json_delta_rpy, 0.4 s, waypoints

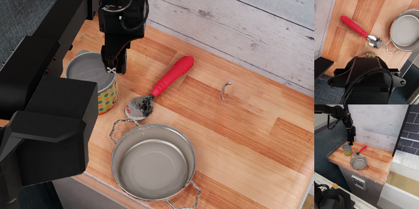R 330 138 96, 0 1 -100, -90 -44 0, 36. Camera 9 -121 624, 45 28 -85, 53 -85 0

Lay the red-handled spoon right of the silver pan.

{"arm": {"position": {"x": 33.7, "y": -32.2, "z": -3.8}, "rotation": {"roll": -0.1, "pitch": 0.0, "yaw": 25.4}, "grip": 0.67}}
